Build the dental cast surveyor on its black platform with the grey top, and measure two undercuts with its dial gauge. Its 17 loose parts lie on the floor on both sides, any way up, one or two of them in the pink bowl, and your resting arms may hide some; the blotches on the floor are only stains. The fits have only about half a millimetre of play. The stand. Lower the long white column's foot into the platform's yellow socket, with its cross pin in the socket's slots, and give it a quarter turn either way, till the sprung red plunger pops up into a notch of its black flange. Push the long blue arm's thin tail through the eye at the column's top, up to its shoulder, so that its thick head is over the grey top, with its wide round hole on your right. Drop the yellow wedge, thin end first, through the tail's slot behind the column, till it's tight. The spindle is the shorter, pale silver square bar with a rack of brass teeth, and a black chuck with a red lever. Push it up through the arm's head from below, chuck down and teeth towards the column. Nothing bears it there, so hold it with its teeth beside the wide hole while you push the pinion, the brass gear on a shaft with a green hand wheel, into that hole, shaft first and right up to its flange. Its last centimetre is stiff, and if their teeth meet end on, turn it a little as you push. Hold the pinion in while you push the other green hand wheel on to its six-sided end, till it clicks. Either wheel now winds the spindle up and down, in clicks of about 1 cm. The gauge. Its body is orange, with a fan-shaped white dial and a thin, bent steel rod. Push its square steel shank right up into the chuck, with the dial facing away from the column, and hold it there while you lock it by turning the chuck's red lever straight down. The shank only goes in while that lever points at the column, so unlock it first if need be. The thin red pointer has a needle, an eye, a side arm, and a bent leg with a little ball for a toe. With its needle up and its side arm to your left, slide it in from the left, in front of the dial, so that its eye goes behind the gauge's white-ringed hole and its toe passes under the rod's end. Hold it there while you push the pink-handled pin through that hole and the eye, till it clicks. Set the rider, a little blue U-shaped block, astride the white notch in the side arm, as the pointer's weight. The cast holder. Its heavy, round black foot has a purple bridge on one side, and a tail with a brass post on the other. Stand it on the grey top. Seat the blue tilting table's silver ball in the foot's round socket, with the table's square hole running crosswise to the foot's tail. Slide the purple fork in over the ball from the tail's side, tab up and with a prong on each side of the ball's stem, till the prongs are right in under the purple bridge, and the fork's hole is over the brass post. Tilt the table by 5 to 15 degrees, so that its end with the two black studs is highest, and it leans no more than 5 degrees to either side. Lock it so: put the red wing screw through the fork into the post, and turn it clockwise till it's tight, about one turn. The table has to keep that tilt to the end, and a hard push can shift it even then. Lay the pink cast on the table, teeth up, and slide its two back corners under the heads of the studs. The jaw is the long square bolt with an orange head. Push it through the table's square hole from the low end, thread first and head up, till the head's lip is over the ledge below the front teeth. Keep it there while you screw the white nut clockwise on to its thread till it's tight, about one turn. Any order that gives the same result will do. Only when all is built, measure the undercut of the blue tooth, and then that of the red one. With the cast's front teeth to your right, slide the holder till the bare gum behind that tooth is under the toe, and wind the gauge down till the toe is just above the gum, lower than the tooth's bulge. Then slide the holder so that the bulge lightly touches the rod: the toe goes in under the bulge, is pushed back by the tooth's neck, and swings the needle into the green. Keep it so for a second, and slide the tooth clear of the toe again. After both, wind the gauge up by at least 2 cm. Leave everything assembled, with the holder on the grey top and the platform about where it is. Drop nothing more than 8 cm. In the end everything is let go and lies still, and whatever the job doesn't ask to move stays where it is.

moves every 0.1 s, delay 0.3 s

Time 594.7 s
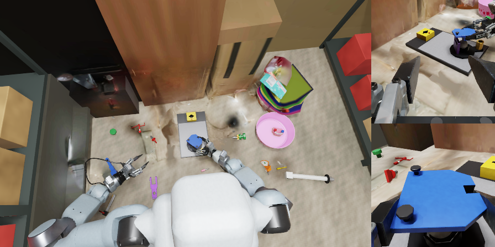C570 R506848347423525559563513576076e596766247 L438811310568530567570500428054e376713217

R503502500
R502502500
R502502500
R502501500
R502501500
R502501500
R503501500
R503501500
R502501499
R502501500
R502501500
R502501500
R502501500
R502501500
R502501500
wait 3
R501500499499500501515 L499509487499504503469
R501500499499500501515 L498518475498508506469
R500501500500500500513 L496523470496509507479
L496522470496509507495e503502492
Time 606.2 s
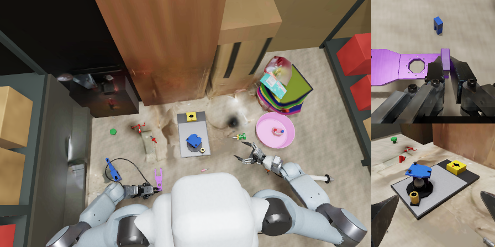C570 R566812326420536549552499585090e639723226 L457849270570571510514500401009e385728210

L538452515501494498491
L537451513500493499491
L538450513500493499491
L538449513501494499491
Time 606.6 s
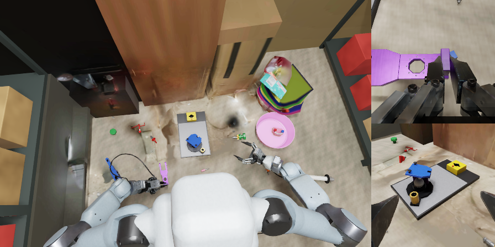C570 R566812326420536549552499585090e639723226 L468837278568572515522499402009e384726209

L537449513501494499491
L537449514501493498491e506506492
L538449514501493498491e510513491
L538449514500493498491
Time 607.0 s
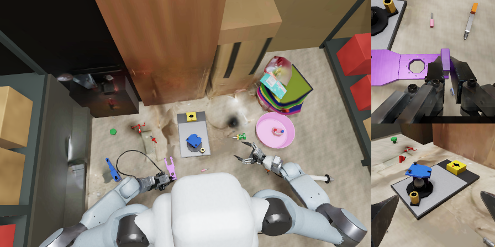C570 R566812326420536549552499585090e639723226 L481819284566572522532499405009e383722208

L538449515501493498491
L540452519502492499491
L544455518501492499491
L542463516501493498491
